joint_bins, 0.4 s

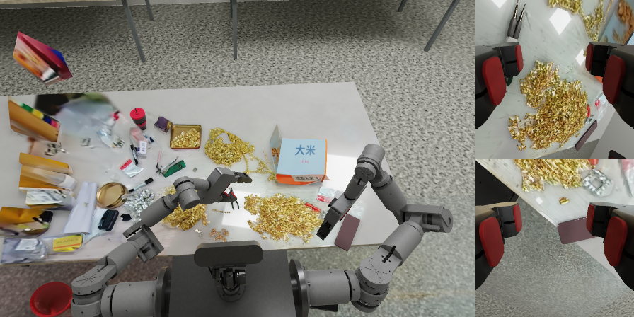R joints -20 37 57 -112 93 133 13, 300 -444 149, -1 -2 -100, 65 -76 1, 106. L joints -129 -100 147 -90 -24 80 -102, 550 -61 71, 34 -52 -78, 42 -66 62, 106. Camera -147 -10 1380, 56 -3 -83, -6 -100 0

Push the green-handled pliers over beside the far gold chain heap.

128 128 128 128 128 128 128 255 126 128 129 136 127 121 127 255
